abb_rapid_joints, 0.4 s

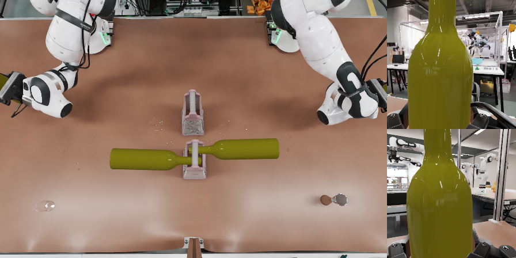R joints 57 51 -61 -139 -46 119 144, 332 -833 180, -38 -92 1, -92 38 3, 77. L joints -50 54 58 -131 50 119 -147, 377 867 182, -34 94 3, 94 34 -1, 77. Camera 832 8 1061, -31 0 -95, 1 100 0
T_ROB_R: MoveAbsJ [57.3,50.6,-61.0,-139.3,-45.6,119.1,144.2], vmax, fine, tool0;
T_ROB_R: g_MoveTo 76.8;
T_ROB_L: MoveAbsJ [-49.8,53.9,58.5,-131.0,50.4,119.2,-146.6], vmax, fine, tool0;
T_ROB_L: g_MoveTo 76.7;

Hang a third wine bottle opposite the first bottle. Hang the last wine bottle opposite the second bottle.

T_ROB_R: MoveAbsJ [66.6,46.8,-58.9,-140.0,-45.1,111.0,134.1], vmax, fine, tool0;
T_ROB_R: g_MoveTo 35.6;
T_ROB_L: MoveAbsJ [-60.1,52.1,56.2,-135.7,51.6,111.5,-143.0], vmax, fine, tool0;
T_ROB_L: g_MoveTo 36.3;
